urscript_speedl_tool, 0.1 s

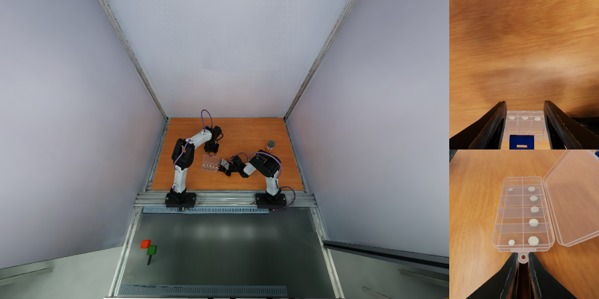R -41 953 381, -85 50 15, 19 2 98, 9. L -98 902 496, -2 100 -8, 98 1 -18, 39. Camera 967, 0 86 50, 100 0 0

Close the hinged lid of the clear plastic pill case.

speedl(in_tool([0.000, 0.000, 0.000, 0.00, 0.00, 0.00]), a=5) # right
rq_move(255) # right
speedl(in_tool([-0.103, -0.016, 0.000, 0.04, 0.03, -0.03]), a=5) # left
rq_move(144) # left
